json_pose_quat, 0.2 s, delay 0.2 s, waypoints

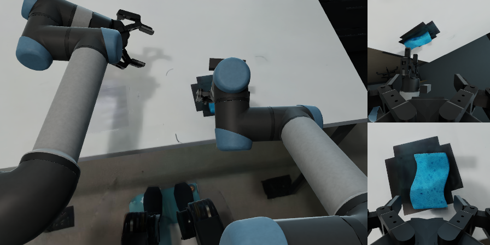R 678 -186 46, 39 -8 -92, -19 -98 0, 85. L 774 12 192, -16 -87 -46, 86 -35 37, 85. Camera 136 -9 856, 51 -6 -86, -12 -99 0
{"right": {"position": [0.678, -0.186, 0.046], "rotation": [0.020, 0.975, -0.095, 0.201], "gripper": 0.085}, "left": {"position": [0.774, 0.012, 0.192], "rotation": [0.411, 0.756, 0.398, -0.320], "gripper": 0.085}}

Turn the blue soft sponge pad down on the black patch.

{"right": {"position": [0.655, -0.181, 0.103], "rotation": [0.019, 0.974, -0.096, 0.204]}, "left": {"position": [0.774, 0.013, 0.191], "rotation": [0.409, 0.756, 0.400, -0.319]}}
